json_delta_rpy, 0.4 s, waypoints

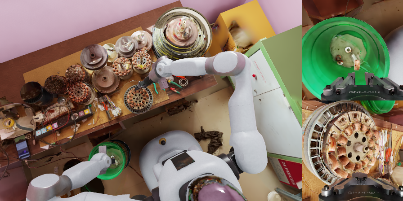R 513 29 497, 6 65 -76, -2 76 65, 0. L 191 374 347, -8 5 -100, -37 -93 -1, 20. Camera 231 59 1735, 14 -7 -99, -44 -90 0

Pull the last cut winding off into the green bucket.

{"right": {"position": {"x": -1.8, "y": -3.5, "z": -5.9}, "rotation": {"roll": -0.8, "pitch": 0.1, "yaw": 0.0}}, "left": {"position": {"x": 0.8, "y": -1.0, "z": 0.8}, "rotation": {"roll": 0.1, "pitch": -0.2, "yaw": 0.0}, "grip": 0.19}}
